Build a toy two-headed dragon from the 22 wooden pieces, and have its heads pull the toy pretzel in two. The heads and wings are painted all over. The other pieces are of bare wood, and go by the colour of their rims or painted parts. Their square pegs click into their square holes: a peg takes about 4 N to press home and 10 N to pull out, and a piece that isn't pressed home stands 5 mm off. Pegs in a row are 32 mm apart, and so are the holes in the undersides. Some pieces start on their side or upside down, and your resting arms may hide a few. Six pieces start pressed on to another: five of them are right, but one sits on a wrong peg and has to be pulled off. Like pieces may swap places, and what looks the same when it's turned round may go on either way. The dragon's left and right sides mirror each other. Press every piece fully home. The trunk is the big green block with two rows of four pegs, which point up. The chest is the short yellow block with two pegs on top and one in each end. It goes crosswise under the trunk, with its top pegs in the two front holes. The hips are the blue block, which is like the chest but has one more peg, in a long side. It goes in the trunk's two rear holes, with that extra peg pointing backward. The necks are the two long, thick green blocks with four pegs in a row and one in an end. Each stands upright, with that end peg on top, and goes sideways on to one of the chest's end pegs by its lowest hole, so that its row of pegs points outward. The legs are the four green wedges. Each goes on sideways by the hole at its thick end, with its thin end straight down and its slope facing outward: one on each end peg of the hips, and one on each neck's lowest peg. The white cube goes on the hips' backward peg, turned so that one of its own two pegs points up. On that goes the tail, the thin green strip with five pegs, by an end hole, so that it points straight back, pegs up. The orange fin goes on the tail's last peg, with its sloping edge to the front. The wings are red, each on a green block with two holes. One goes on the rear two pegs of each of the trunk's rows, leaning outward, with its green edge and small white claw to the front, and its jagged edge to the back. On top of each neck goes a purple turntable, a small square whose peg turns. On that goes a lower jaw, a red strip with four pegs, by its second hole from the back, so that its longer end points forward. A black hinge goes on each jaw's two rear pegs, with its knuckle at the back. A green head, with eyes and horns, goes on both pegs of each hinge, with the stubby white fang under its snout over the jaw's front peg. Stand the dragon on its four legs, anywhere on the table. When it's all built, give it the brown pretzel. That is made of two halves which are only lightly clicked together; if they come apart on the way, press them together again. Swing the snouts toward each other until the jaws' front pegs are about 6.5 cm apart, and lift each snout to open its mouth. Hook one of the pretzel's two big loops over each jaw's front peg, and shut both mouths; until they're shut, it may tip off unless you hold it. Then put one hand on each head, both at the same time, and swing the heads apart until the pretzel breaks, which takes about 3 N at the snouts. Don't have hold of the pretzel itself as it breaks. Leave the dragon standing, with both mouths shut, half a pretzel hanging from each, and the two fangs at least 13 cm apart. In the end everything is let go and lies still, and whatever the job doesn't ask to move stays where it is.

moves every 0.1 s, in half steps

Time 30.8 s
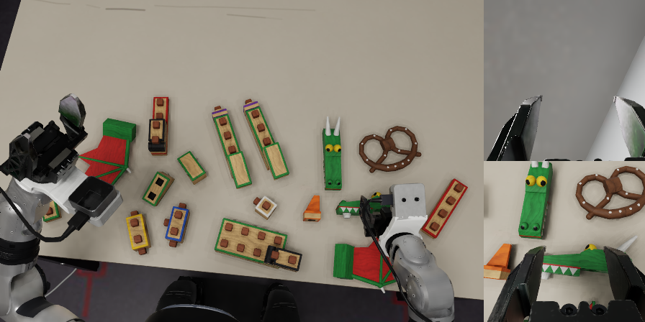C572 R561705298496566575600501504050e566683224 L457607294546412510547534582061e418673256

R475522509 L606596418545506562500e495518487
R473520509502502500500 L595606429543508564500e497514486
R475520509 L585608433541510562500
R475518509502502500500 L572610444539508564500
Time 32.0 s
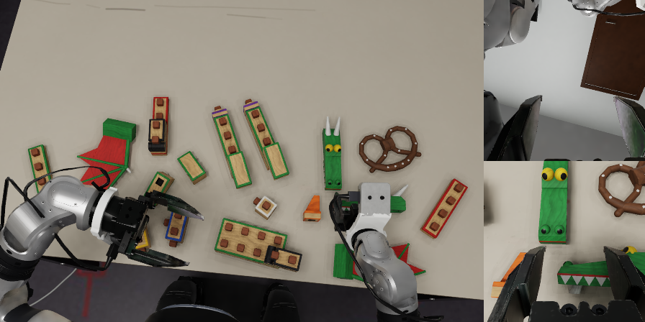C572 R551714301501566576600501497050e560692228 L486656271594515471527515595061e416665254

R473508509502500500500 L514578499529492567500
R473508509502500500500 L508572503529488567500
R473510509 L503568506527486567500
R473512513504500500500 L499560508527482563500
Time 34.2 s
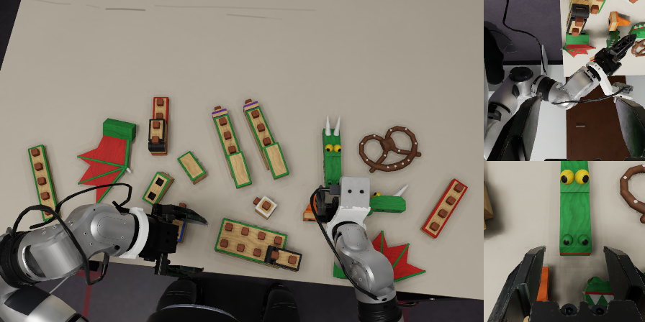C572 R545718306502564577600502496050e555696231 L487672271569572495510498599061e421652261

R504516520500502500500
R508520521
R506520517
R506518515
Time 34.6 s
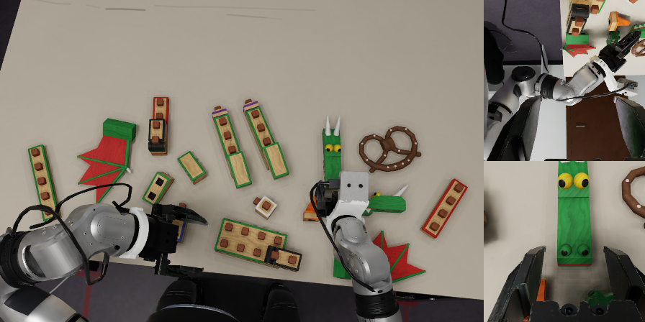C572 R546720308503564577600502495050e555696233 L487672271569572495510498599061e421652261

R503516514
R503512512
R503510512
R503512512
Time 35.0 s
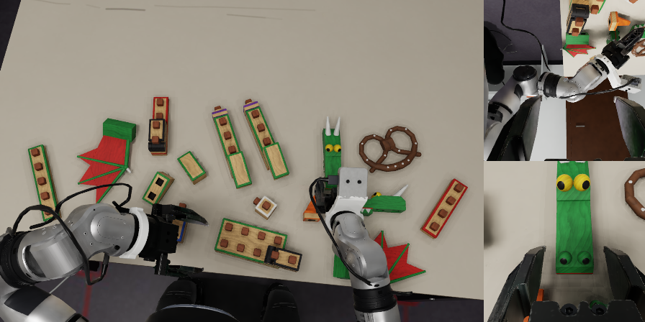C572 R546723311503564577600502495050e554696235 L487672271569572495510498599061e421652261

R503510510
R503508508
R503506506
R502504504
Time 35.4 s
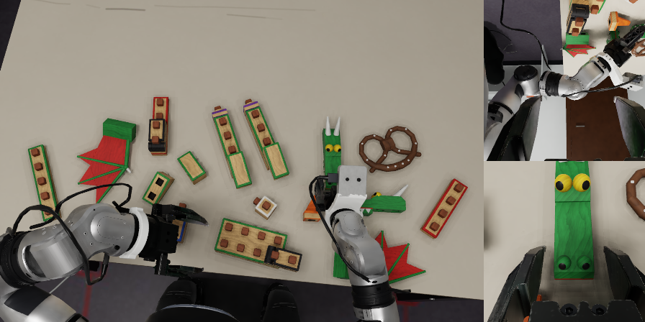C572 R546724312503564577600501495050e554696235 L487672271569572495510498599061e421652261

hold
R500500502502500500460
R500500502502500500460
R500500502502500500465
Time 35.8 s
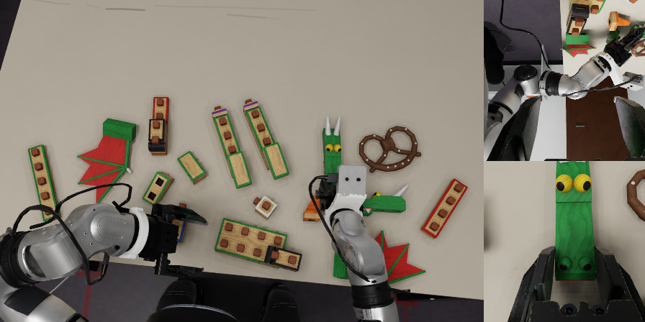C572 R546724312503564577600501495032e554696235 L487672271569572495510498599061e421652261

R502500502500500500470
R502500500500500500470
R502502500500500500470
hold
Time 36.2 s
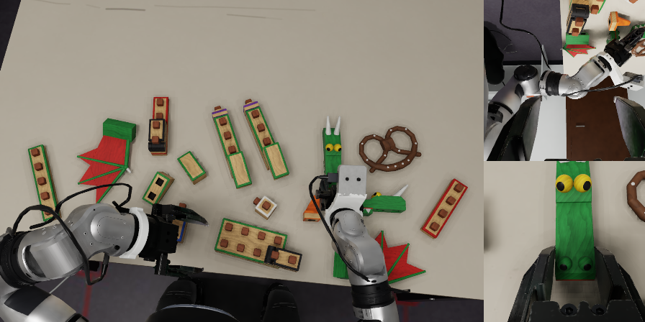C572 R546724312503563577600502495032e554696235 L487672271569572495510498599061e421652261

hold
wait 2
R500494500
R500488498
R500472498
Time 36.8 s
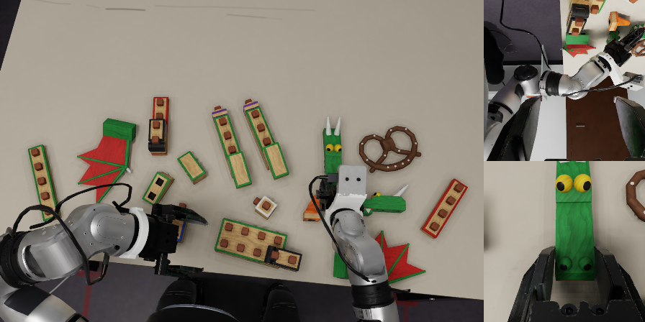C572 R547724312503564577600501495032e554695235 L487672271569572495510498599061e421652261

R498454500
R485436492504482504490 L502500502
R474426481509466505490 L504498504500504498500
R462426466511450505490 L507498505e500494496
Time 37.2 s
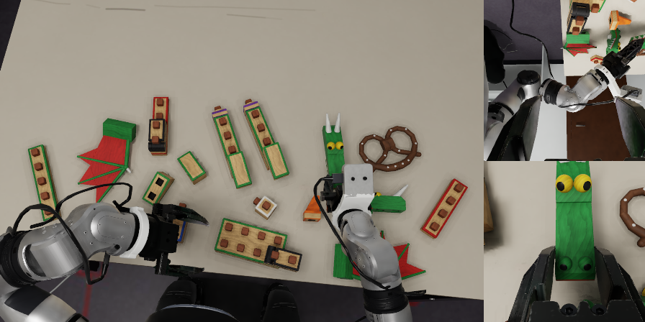C572 R546714310495563578600500506031e558692234 L488672271569572494511498599061e421652261

R449432457513440507490 L507496509502506496500e498494496
R445438452513434505490 L507498509502504496495
R441438452513432505490 L507498509501504494495
R438442450512432501490 L507496507504502496493
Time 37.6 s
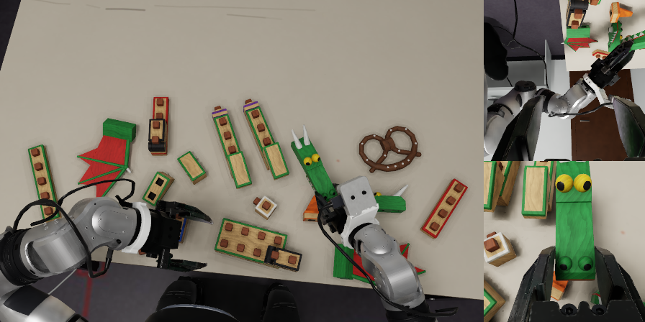C572 R538707302468560573592502539031e565684229 L489671272571570492514497599057e421651261

R440446446510434497490 L507494507504502496495
R435452439506434495490 L507496505504502496493
R435456435503434494490 L509494505505500493495
R434458431499434494490 L512498503503500494495
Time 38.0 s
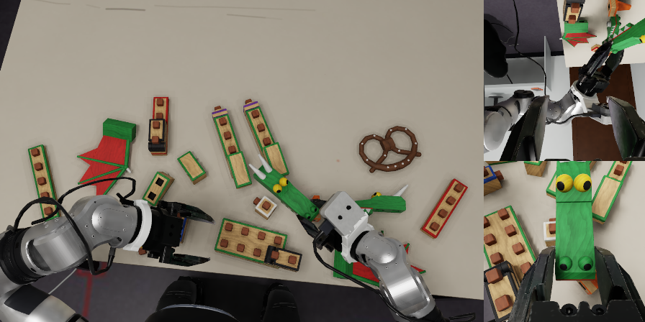C572 R527699291443560556569498572031e569676226 L490670273573568493514495599049e421652261

R436458428497436494490 L514500500
R438452426498436502490 L517510494496500498500
R441448422495436509490 L519516494492498499500
R450442427498440516490 L521530492488498501500
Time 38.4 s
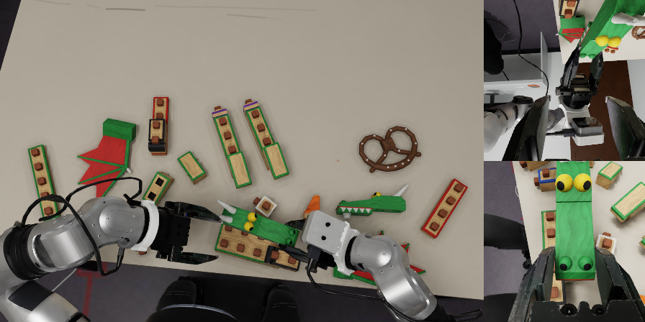C572 R517692279427561530537499593031e571670228 L493670274575566495512494599046e423652262

R457436436500444520490 L521538494486500501500
R476456460502464516490 L515534494490500501500
R488474483501482510490 L511526493
R498490496 L505516493
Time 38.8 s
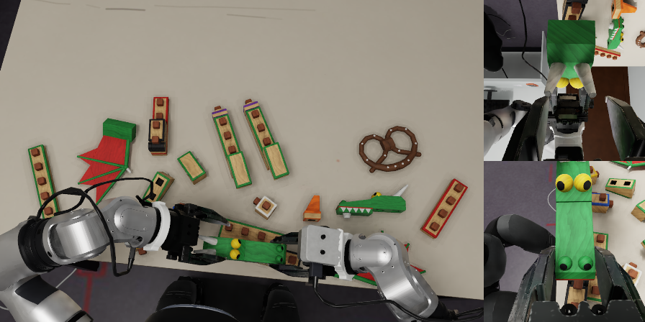C572 R511685271417556510511500599031e571668229 L495676274575566492511500599046e424655265

R500492502 L503508494
R500494502 L501504494
R500494502 L502504496
R500494502 L502504496
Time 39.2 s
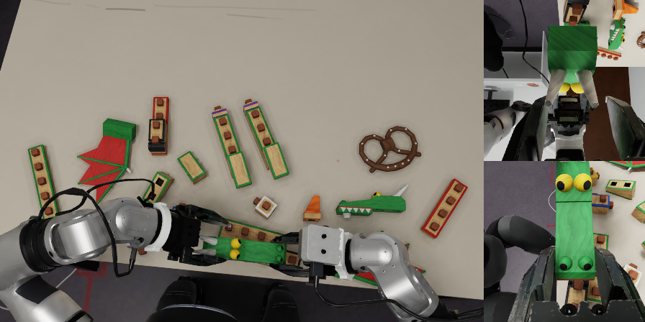C572 R511685271417555509511500599031e571668229 L496676273575566492511500599046e424655265

R500494502 L502502496
L502502496
hold
hold
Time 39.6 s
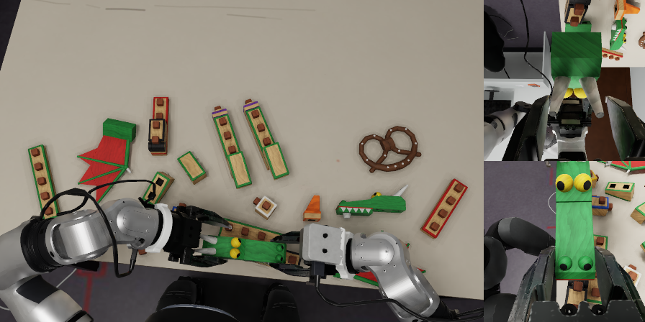C572 R511684271416554510512500599031e571668229 L496677273574566491512500599046e424655265

hold
hold
L498506496502500504500
L497514492505500508500
L497520494503500508500
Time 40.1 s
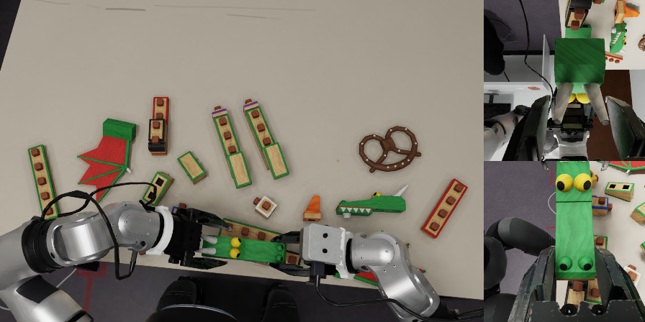C572 R511684271416554510512500599031e571668230 L496678272573568492512499599046e424655265

L502522496
L502520500
L504516502
L504514502
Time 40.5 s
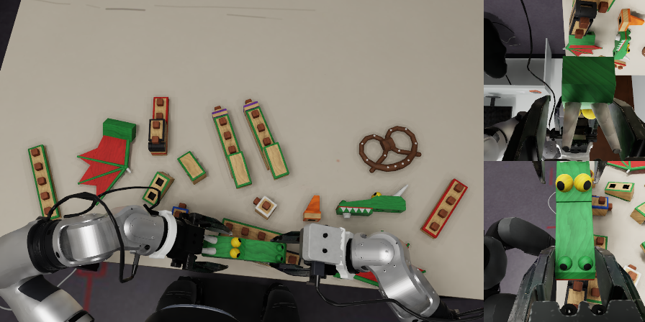C572 R511684271417554510512500599031e571668230 L496681271572569491512501599046e424657265

L504514504
L502512504
L500508504
L501506506
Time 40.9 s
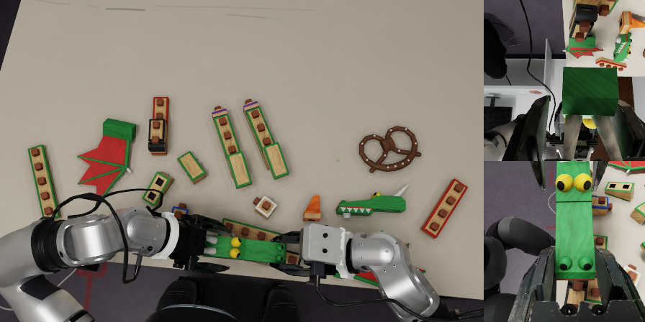C572 R511684271417554510512500599031e571668230 L496683271572569491512501599046e424658266

L501506506
L501502506
L500502504502498500460
L500500504502498500460
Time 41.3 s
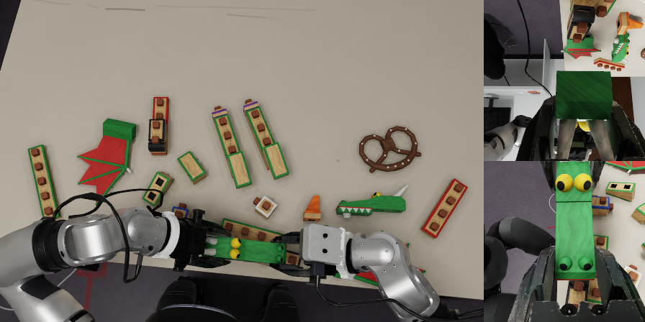C572 R511684271416554509511501599031e571668230 L497684272572569492511500599032e424658266

L500500502502500500467
L500500500502500500470
L500500500502500500470
L500500500500500500470
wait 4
R500502500500500500516
R500502500500500500516
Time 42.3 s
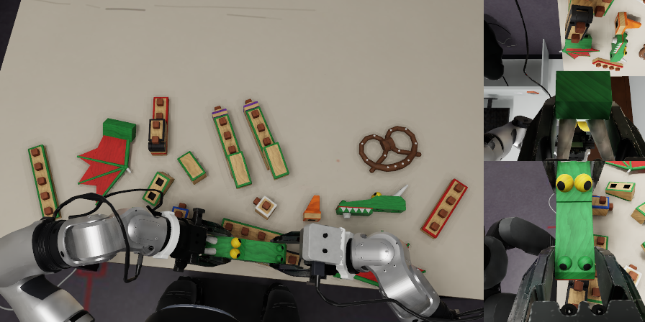C572 R511684271417554509511501599032e571668230 L497684272572569493511499599032e424658266

R500502500500500500514
hold
hold
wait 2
R506496499
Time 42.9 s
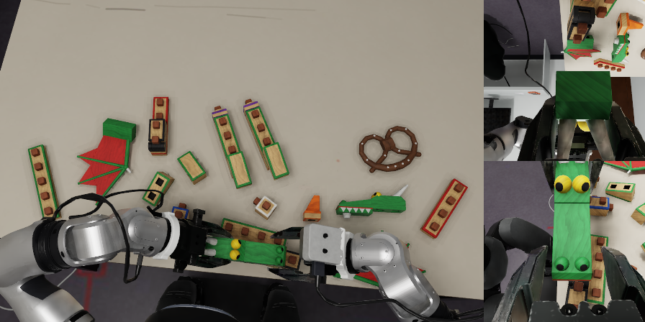C572 R511684271416554509511500599046e571668229 L497684272572569492512500599032e424658266

R512494499
R526482497 L498500504500498500490
R536474496 L495500509500496500490
R532472499 L478502541500474498490
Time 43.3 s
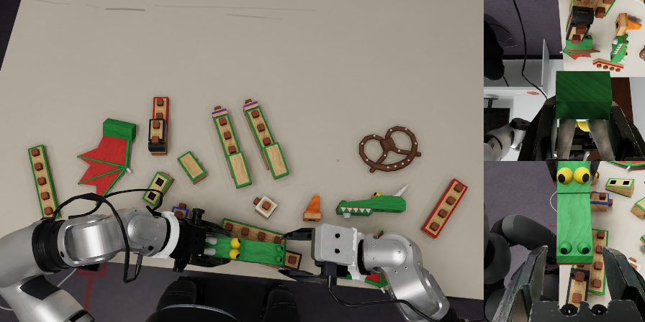C572 R515683270417554509512502599046e571667227 L496684272572569492511500599032e424658266

R524476501 L464506572498452498490
R514484500 L452506592496438498490
R508492499 L453508591494436499490
R502496500 L450514592494434501490
